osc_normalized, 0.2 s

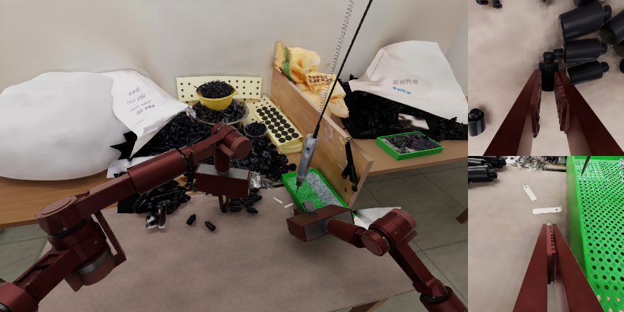R 636 -211 18, 72 26 -64, 35 -94 0, 0. L 659 35 30, 0 0 -100, -19 -98 0, 11. Base. Camera 179 1 641, 77 0 -64, 0 -100 0

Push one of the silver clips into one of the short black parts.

[-0.004, 0.016, -0.001, 0.000, 0.000, 0.000, 1.00, -0.035, 0.023, -0.004, 0.004, 0.001, 0.000, 0.79, 0.000, 0.000, 0.000]
